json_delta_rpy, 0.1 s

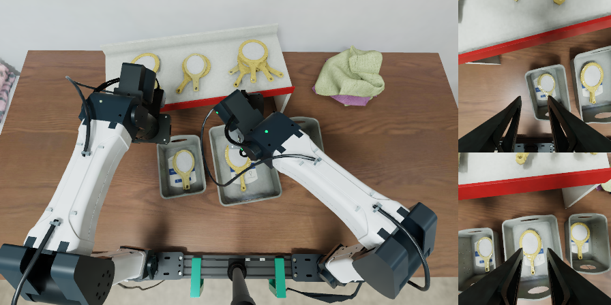R 340 -19 187, 50 1 -87, 3 -100 1, 37. L 329 215 195, 28 1 -96, -4 -100 -2, 41. Camera 65 34 792, 34 -1 -94, 1 -100 1

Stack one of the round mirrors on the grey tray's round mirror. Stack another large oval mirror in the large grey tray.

{"right": {"position": {"x": 20.1, "y": -3.6, "z": 14.2}, "rotation": {"roll": 0.2, "pitch": -1.1, "yaw": -0.5}}, "left": {"position": {"x": 17.3, "y": 15.5, "z": 11.2}, "rotation": {"roll": 0.2, "pitch": -0.8, "yaw": -2.8}}}
